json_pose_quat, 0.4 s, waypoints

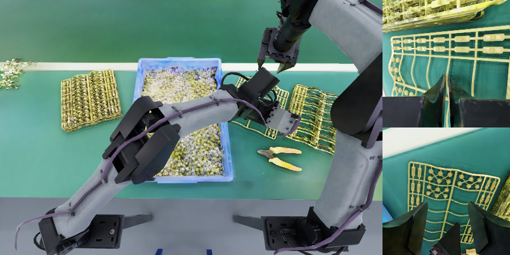R 501 -263 106, 36 -9 -93, -27 -96 -1, 59. L 363 -251 20, 9 -75 -65, -75 38 -54, 4. Camera 56 0 553, 43 1 -90, 1 -100 -1
{"right": {"position": [0.501, -0.263, 0.106], "rotation": [0.022, 0.972, -0.134, 0.190], "gripper": 0.059}, "left": {"position": [0.363, -0.251, 0.020], "rotation": [0.137, 0.395, -0.818, 0.395], "gripper": 0.004}}

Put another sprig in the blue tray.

{"right": {"position": [0.491, -0.303, 0.073], "rotation": [0.023, 0.972, -0.192, 0.133], "gripper": 0.058}, "left": {"rotation": [0.137, 0.395, -0.818, 0.396], "gripper": 0.000}}
